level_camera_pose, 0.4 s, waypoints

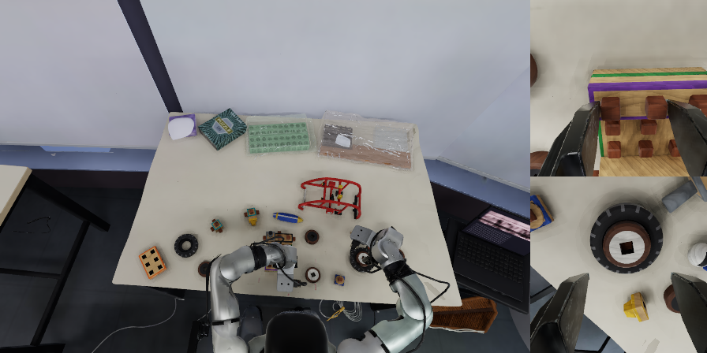R 340 918 208, -1 100 1, 59 0 81, 59. L 60 977 181, -2 100 1, -100 -2 4, 47. Camera 1021, 0 88 48, 100 0 0
R585730302499600501559500581059 L515744295498600501400498504047

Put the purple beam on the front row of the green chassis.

R585731305509599509517490598043 L509734295498600502400498504058
